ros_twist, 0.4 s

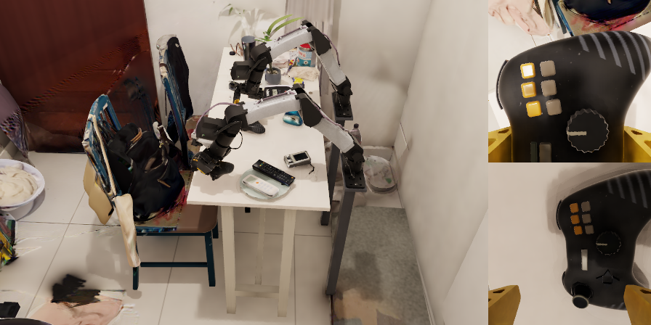R 426 -61 100, 23 -3 -97, -97 -5 -22, 74. L 539 337 109, 43 -13 -90, -41 -91 -7, 67. Camera 316 1607 1203, 6 -76 -65, -100 -7 -1

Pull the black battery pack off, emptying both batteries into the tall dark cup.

right_twist: {linear: {x: -0.027, y: 0.035, z: 0.030}, angular: {x: 0.36, y: -0.38, z: 0.22}}
right_gripper: {position: 0.050}
left_twist: {linear: {x: -0.018, y: -0.029, z: 0.061}, angular: {x: -0.36, y: 0.03, z: 0.29}}
left_gripper: {position: 0.046}
